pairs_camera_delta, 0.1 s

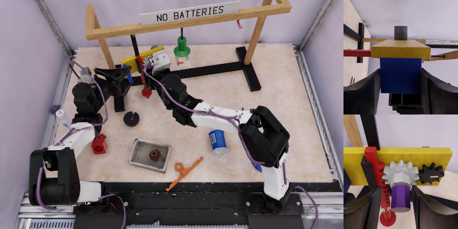R -75 -167 895, -43 -79 43, 90 -40 18, 42. L -154 -146 884, 47 -78 42, -7 -51 -86, 51. Camera 960, -4 -49 -87

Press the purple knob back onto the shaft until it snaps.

R: grip=+1 | L: position x=-4 y=-3 z=+1 rotation rx=+1.4 ry=-2.4 rz=-0.4 grip=-43
